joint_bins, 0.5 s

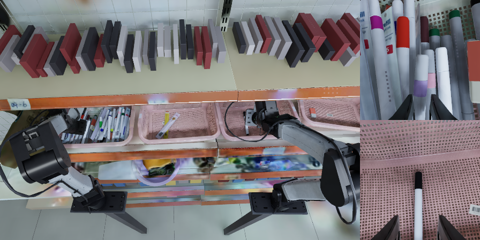R joints 17 76 42 -15 12 14, 346 -284 104, 67 -2 -74, -3 -100 0, 33. L joints 28 88 46 -18 7 33, 320 497 45, 48 12 -87, -8 -98 -19, 16. Camera -178 20 867, 55 1 -84, 1 -100 -1

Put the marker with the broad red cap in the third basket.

140 124 132 121 113 155 120 134 131 131 126 132 134 40
